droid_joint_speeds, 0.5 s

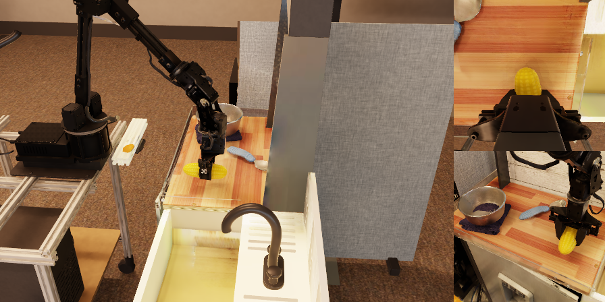R joints -16 14 27 1 51 -17, 276 -80 41, -5 2 -100, -1 -100 -2, 31. Camera 387 -852 575, -7 84 -53, 100 9 0

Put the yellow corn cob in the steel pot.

[0.61, -0.23, -0.01, 0.01, 0.26, 0.62, 1.00]
